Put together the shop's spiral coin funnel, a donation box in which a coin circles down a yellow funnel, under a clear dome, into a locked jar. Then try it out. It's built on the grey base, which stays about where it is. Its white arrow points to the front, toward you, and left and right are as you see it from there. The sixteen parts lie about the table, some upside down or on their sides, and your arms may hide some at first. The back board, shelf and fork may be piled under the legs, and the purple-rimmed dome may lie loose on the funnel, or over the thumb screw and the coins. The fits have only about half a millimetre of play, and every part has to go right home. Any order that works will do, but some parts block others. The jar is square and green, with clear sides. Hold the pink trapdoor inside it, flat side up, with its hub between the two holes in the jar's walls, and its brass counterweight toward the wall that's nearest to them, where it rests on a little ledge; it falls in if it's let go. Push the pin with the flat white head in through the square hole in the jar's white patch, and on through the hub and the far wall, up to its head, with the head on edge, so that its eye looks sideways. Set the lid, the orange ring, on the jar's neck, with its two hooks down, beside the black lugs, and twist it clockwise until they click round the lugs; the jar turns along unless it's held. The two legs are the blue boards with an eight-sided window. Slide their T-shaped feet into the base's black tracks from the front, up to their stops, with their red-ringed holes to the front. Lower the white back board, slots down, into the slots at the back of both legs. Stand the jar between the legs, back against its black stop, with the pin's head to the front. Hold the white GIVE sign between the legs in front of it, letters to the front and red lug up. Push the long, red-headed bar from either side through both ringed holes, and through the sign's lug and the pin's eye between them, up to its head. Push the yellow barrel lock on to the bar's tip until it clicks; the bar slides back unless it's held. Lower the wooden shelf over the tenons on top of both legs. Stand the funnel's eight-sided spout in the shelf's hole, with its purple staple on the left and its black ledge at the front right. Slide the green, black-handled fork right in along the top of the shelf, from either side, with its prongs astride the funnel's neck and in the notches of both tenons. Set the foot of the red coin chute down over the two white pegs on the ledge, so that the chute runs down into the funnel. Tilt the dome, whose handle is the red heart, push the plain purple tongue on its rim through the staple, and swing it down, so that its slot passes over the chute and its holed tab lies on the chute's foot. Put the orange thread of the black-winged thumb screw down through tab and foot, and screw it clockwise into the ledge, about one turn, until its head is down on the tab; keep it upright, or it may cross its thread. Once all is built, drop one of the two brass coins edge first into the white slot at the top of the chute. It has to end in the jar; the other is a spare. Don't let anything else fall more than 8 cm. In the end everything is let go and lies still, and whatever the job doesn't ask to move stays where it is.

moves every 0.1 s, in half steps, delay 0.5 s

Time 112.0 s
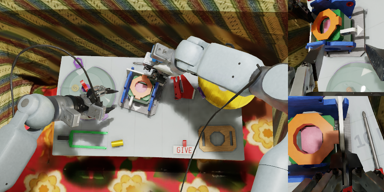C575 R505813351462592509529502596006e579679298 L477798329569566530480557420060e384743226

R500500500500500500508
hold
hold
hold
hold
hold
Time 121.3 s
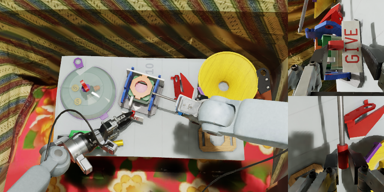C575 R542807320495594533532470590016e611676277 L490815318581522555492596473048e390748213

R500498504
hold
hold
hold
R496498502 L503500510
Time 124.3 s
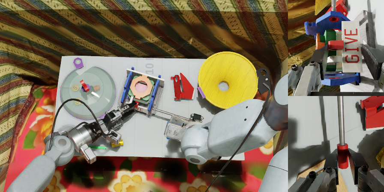C575 R542816312506592540527460588016e583670296 L493815326581521554492596474048e394751219

R488500505
R488500505
R486500505
R487500507
R487500507
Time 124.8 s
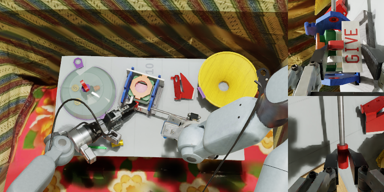C575 R539816313506592540527460588016e579669297 L493815326581521554492596474048e394751219

R486500505
R486500505
R487500507
R485500508
R487500507
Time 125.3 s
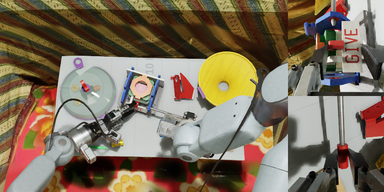C575 R536816314506592540527460588016e577669298 L493815326581521554492596474048e394751219

R486500505
R486500505
R486500505
R492500505
R496500504
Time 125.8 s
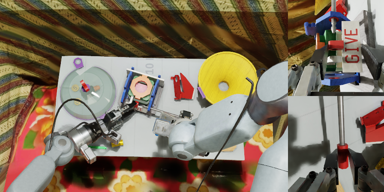C575 R533816315506592540527460588016e575670299 L493815326581521554492596474048e394751219

hold
hold
hold
hold
hold
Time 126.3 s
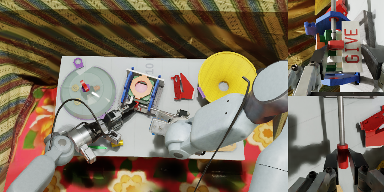C575 R531816316506592540527460588016e574670299 L493815326581521554492596474048e394751219

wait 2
R498500500
R496500502 L500500498502500500490
R494500503
R494502503
R490502503
R488500505
R492500503
R492500503
R490500503 Le493496509
R490500503 Le493496511
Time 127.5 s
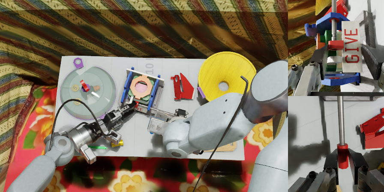C575 R529816316506592540527460588016e573671299 L493815326581521554493596475048e394751219

R490500503
R488500505
R490500505
R488500503
R486500503
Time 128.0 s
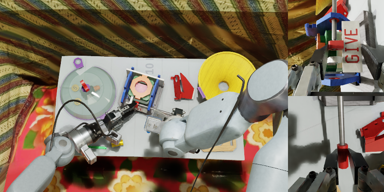C575 R527816317506592540527460588016e571671300 L493815326581520555493597475048e393751219

R488500503
R488500505
R486500505
R484500506
R500500500500500500490 L500500500
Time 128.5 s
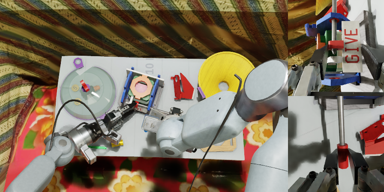C575 R526816317506592540527460588016e570672300 L493815326581520555493597475048e393751220

R500500500
hold
hold
L500500500500500500514
L500500500500500500514
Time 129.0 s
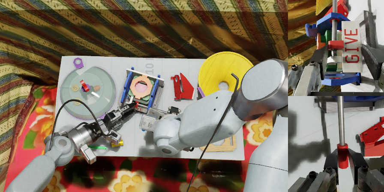C575 R524816318507592539527460588016e569672301 L493815326581520554493597475048e393751220

L500500500500500500512
L498498502
L498496502
L498496502
L498498502
L500496502
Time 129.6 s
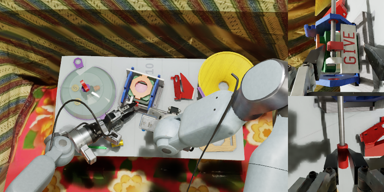C575 R524816318507592539527460588016e569672301 L493815326581521554492596474059e393751220

L500496502
L500496502
L500496502
L500496502
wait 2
L496498498
R500498498502500498490 L491498495
R500498498502502496490 L489498495
R496500498 L489498493
R492500503 L489498493
R494500503 L491500493
R492500503 L491498493
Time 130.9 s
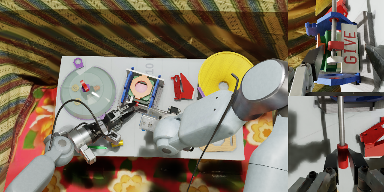C575 R524816318507591540527460588016e568672301 L492815326581521554492596475061e392750219

R490500503 L489496493
R490500505 L489496493
R490500505 L491496495
R490500503 L491498493
R488500503 L489498493
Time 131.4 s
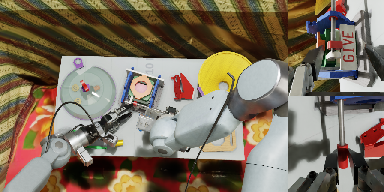C575 R523816318508591540527459587016e566673301 L490814324581521554492596475061e391749218

R488500505 L489498493
R488500505 L491494493
R488500505 L491494493
R492500503 L491496495
R492500503e502508500 L489496495
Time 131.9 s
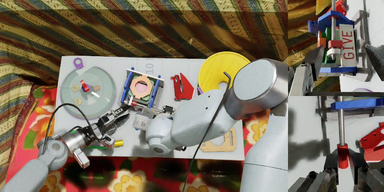C575 R520816319509591540527459587016e565673302 L487814323581521554492596475061e389748217

R492500503e502508500 L489496493
R492500503 L491496493
R492500503 L491496493
R490500503 L491496493
R488500505 L494498497
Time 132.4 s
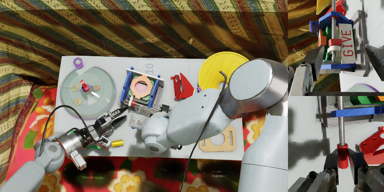C575 R518816320509591540526459587016e563674302 L485813321581521554492596475061e387746216

R486500505
R486500505
R484500506
R482500506
R482500506
